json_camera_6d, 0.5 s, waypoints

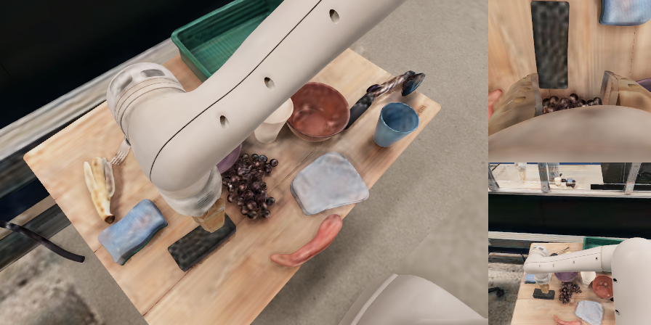R -74 84 553, -1 45 89, -63 -69 34, 69. Camera 616, 0 -45 -89
{"arm": {"position": [-0.074, 0.084, 0.553], "rotation": [-0.773, 0.560, -0.298, -0.634, -0.693, 0.344], "gripper": 0.069}}

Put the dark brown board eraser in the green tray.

{"arm": {"position": [-0.078, 0.140, 0.579], "rotation": [-0.779, 0.559, -0.283, -0.627, -0.696, 0.350], "gripper": 0.068}}
